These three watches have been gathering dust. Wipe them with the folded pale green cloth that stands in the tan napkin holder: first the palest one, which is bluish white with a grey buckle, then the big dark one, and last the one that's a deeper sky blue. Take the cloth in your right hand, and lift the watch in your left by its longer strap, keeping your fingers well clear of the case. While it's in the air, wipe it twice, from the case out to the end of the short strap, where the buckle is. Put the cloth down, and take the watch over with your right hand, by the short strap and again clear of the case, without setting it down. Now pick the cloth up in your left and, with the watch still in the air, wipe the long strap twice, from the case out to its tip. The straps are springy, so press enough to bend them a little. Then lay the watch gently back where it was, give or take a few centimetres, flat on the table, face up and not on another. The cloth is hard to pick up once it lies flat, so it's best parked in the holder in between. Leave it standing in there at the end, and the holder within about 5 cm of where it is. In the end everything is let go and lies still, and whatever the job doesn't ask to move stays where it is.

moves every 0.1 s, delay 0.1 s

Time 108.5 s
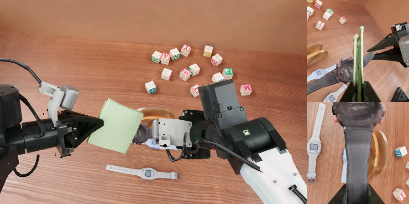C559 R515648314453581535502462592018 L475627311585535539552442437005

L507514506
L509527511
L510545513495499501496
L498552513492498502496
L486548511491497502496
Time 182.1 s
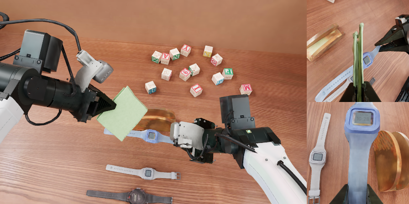C559 R518666316432569525511476597016 L483632324572567518560455434005

L528521489495496502496
L519533494495495503496
L503539498494496503496
L491539499494497504496
L483534501496498503496
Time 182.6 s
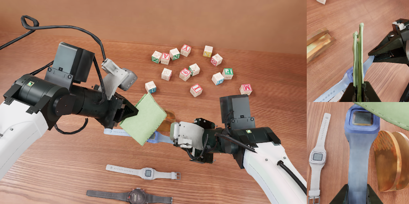C559 R518666316432569525511476597016 L492638323572567519560453435005

L477532503497499503496
L474531503497501502496
L475532502498502502496
L472534501498503501496
L471534500498504501496
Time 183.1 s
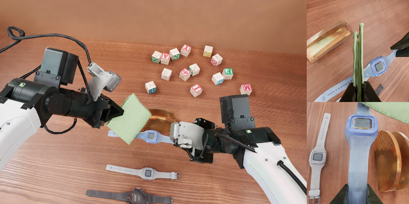C559 R518666316432569525511476597016 L481646327570569521564453439005

L470531500498505500496
L470529497498505500496
L472525494498505500496
L474521493499505500496
L475519493499506500496
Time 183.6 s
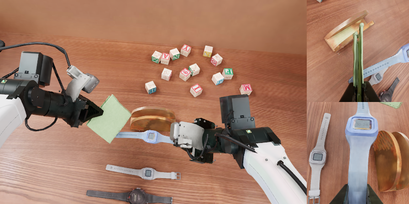C559 R518666316432569525511476597016 L467654331569569522565454440005

L474519495499506499496
L474500494500505499496
L473479495501505499496
L478454498505505499496
L482443500507505499496
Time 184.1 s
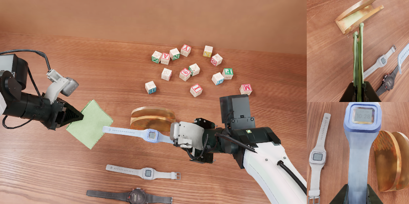C559 R518666316432569525511476596016 L454653328569571517565450443005

L492462500506505499496
L498484502505504499496
L502501499501503498496
L502504497499502498496
L502503497499502498496
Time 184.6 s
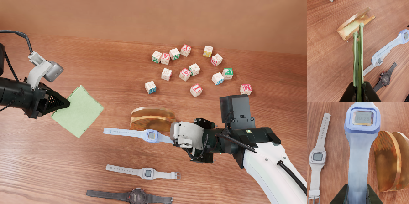C559 R518666316432569525511476596016 L450640329569570520564454438005

L503503497498502498496
L503503497
L502502498
L501501498
L501501498
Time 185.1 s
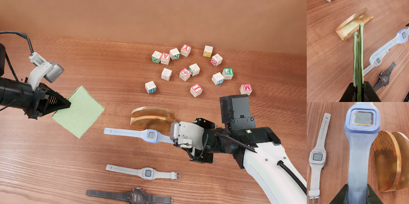C559 R518666316432569525511476596016 L451641329570569518562453437005

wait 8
L503502501501503502496
L505503502503506504496
L509505505506512508496
L513506508509517512496
L516505512513520515496
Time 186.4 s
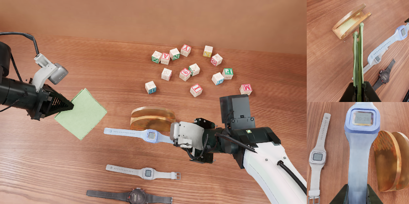C559 R518666316432569525511476596016 L453642329570570514559455433005

L518503514515521516496
L523503514516521516496
L527504515516521516496
L531505517516520516496
L534505519516519515496
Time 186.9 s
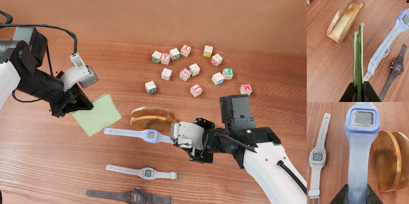C559 R518666316432569525511476596016 L465645331561579504542473413005

L525503516513514512496
L525502516513512510496
L529501518514512510496
L533500519514512509496
L538501517513512509496
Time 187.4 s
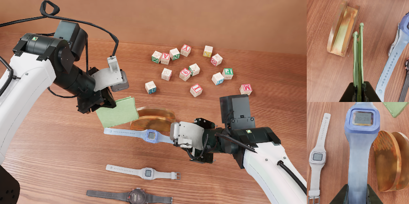C559 R518666316432569525511476596016 L479649334552585502524488404005

L537501518514512509496
L536501519514511509496
L525499517512508507496
L521498516511506506496
L519496516510506505496
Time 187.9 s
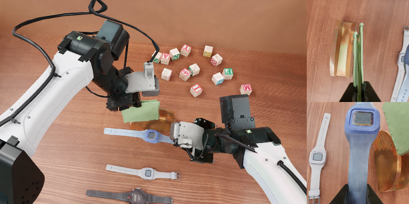C559 R518666316432569525511476596016 L494652337546589502508499400005

L518496516510505505496
L517497513509505504496
L514497511508504504496
L511496511508503504496
L510495510507503503496
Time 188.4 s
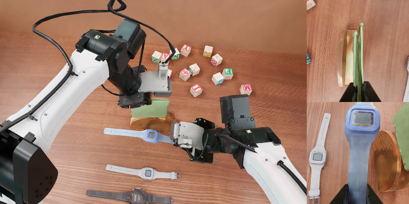C559 R518666316432569525511476596016 L501652340542590505500505400005

L510495509507503503496
L510496510507503503496
L510496509507503503496
L507496508506502503496
L504495507505500502496
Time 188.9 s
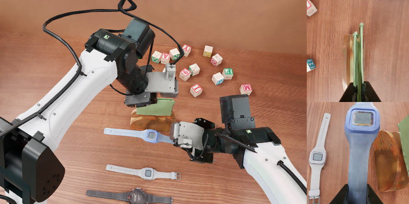C559 R518666316432569525511476596016 L504653340541591506497508400005

L502494507505500502496
L502494507505500502496
L502494507505500501496
L502494507504500501496
L502495506503500501496
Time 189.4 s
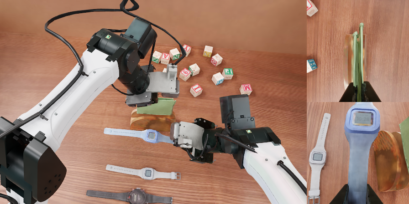C559 R518666316432569525511476596016 L504653341540591507496509401005

L501497504
hold
hold
hold
hold
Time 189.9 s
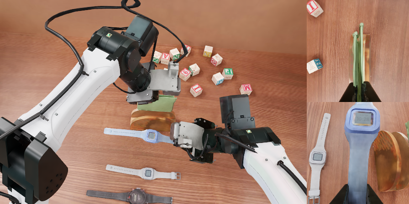C559 R518666316432569525511476596016 L505651342539591509496512401005

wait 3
L501504502
L501509504498499500496
L501517506496498500496
L501522509494497500496
L502524508493497499496
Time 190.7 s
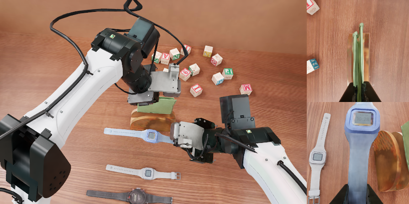C559 R518666316432569525511476596016 L505656343538592507496509400005

L502524507493497498496
L500527504493497498496
L498530503493497498496
L497533500492497498496
L496536498491497499496
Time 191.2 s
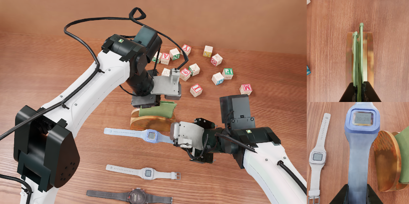C559 R518666316432569525511476596016 L506666345537593501496503400005

L496530497493498499496
L497524497495498498496
L497515497496498498496
L497509496496498498496
L497507496496498498540
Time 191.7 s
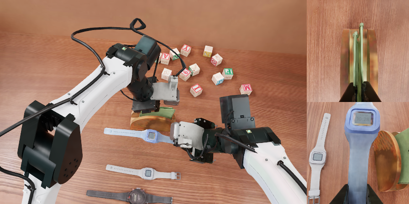C559 R518666316432569525511476596016 L506674345537593498497500400005

L496507496496498499540
L496507497497498499528
L497506497497498499506
L497504498497498499500
hold
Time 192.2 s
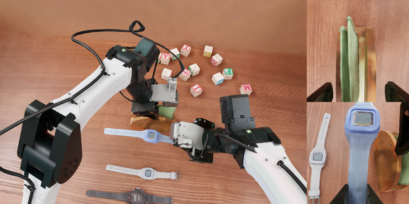C559 R518666316432569525511476596016 L505676345537593497497498400047

hold
hold
L498489501501500499500
L495478503
L486468500502498500494
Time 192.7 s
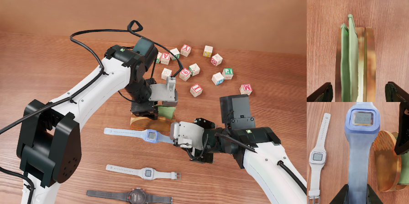C559 R518666316432569525511476596016 L504675344537593494499494400048

L480457501504497500494
L483458502506497499500
L478457497507494500500
L472463491506491503500
L465471485504489506500
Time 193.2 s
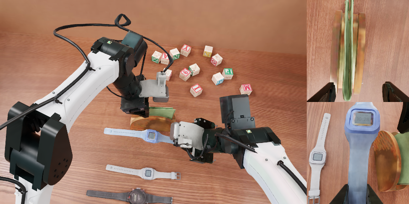C559 R518666316432569525511476596016 L496667341536593494506492400043

R501503501 L460478483503487508500
R501506502498500500490 L458482482502486509500
R502509503 L458482483502486509500
R503517507495500500490 L458483483502486509500
R503524509493500500490 L457484481502486509500
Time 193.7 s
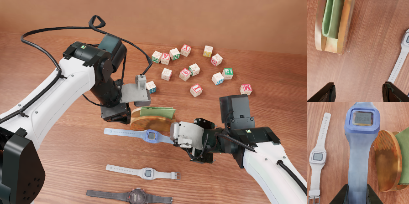C559 R518667316432569523511478597016 L481663333529596498523491403043

R504527511492500500490 L457485480502486509500
R506528513492500500490 L457486480502486510500
R506527514493500500490 L457488480502486510500
R506527512493500500490 L459490481502487510500
R504520508495500500490 L469491487502491508500
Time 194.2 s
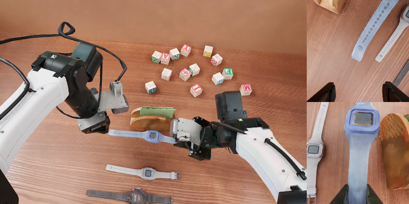C559 R519677320433572516511488599016 L467662325521598499539491409043

R504517508495500501490 L473491490502492507500
R504515507496500501490 L476492490502493506500
R504516507495500501490 L476492489502494506500
R504515504495499500490 L478491491503495506500
R503513504496499500490 L481492492503496506500
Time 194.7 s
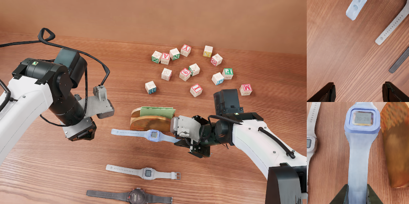C559 R520682323433573513512494599016 L459661320516599499549491413043

R503512503497500500490 L483493493503496506500
R503512502497500501490 L485493494502497505500
R504512502496500501490 L485492494502497505500
R504512502496500501490 L485492494503497505500
R503510502497500500490 L486492494503498505500
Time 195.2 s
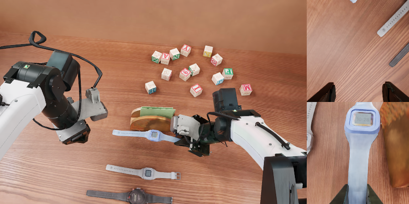C559 R521685324433574510512496599016 L455661318514599499554492416043

R502509500 L488492496503498504500
R502507500 L491493498503499504500
R502507500 L492493498503500504500
R502507500 L493493498503500504500
R502508499 L493492498503500504500
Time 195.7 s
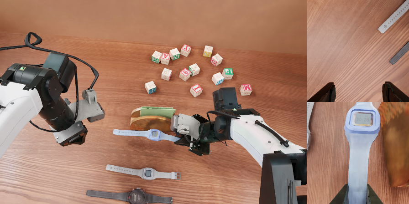C559 R521686325433574510512497599016 L453661317513599499555492417043

R502506499 L493492498503500503500
R502503500 L495494499503500503500
L497497500
L498499500
hold
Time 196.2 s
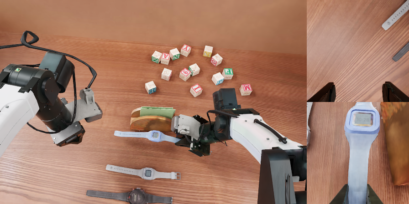C559 R521687324433574509511499599016 L452659317510599502555496417043

hold
hold
hold
R500503501499500496490
R500506503499500492490
R501513503498500484490
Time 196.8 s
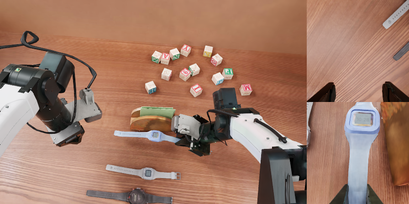C559 R522687325434575509512499599016 L451659317509600502556497417043

R501519502497500477490
R502524500496500473490
R505526501495501470490
R508526501496502472490
R509524502497503473490
